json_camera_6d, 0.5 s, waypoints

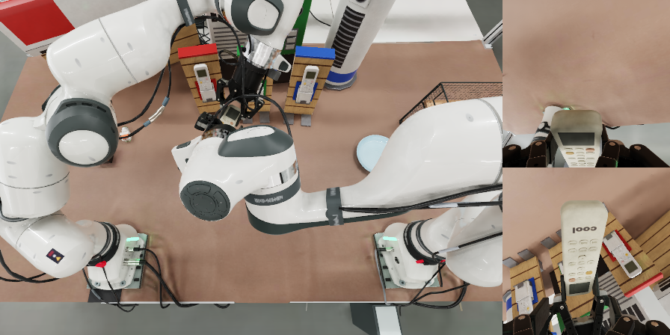R -61 -118 619, -2 -49 87, -87 -42 -25, 69. L -61 -143 686, -40 70 59, 87 49 1, 47. Camera 929, -1 -36 -93
{"right": {"position": [-0.061, -0.118, 0.619], "rotation": [-0.486, 0.767, 0.419, -0.874, -0.418, -0.249], "gripper": 0.069}, "left": {"position": [-0.061, -0.143, 0.686], "rotation": [0.286, -0.519, 0.805, 0.872, 0.490, 0.006], "gripper": 0.047}}

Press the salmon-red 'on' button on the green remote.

{"right": {"position": [-0.057, -0.125, 0.633], "rotation": [-0.486, 0.764, 0.424, -0.874, -0.416, -0.251], "gripper": 0.000}, "left": {"position": [-0.063, -0.143, 0.686], "rotation": [0.289, -0.518, 0.805, 0.871, 0.492, 0.004], "gripper": 0.007}}
